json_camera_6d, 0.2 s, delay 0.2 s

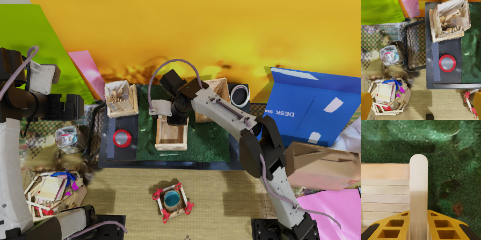R -30 -3 919, -29 33 90, 2 -93 35, 10. L -318 -35 650, 2 -3 100, 100 2 -2, 94. Camera 1069, 1 -43 -90
{"right": {"position": [-0.030, -0.003, 0.919], "rotation": [-0.957, -0.123, -0.265, 0.022, -0.935, 0.354], "gripper": 0.010}, "left": {"position": [-0.318, -0.035, 0.650], "rotation": [0.023, -0.999, -0.028, 1.000, 0.023, -0.016], "gripper": 0.094}}

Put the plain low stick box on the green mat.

{"right": {"position": [-0.030, -0.011, 0.901], "rotation": [-0.949, -0.127, -0.289, 0.025, -0.942, 0.335], "gripper": 0.002}, "left": {"position": [-0.318, -0.035, 0.650], "rotation": [0.023, -0.999, -0.029, 1.000, 0.023, -0.016], "gripper": 0.094}}
